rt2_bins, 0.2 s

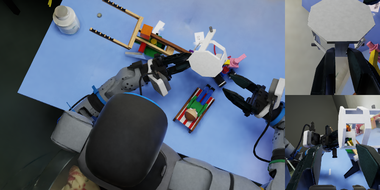R 244 -158 255, 20 97 14, 92 -14 -35, 45. L 278 -48 231, 55 -79 28, -38 -53 -76, 16. Camera -14 -32 1008, 20 8 -98, 36 -93 0

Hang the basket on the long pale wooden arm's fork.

0 128 128 128 128 128 129 116 126 126 126 128 130 125 255
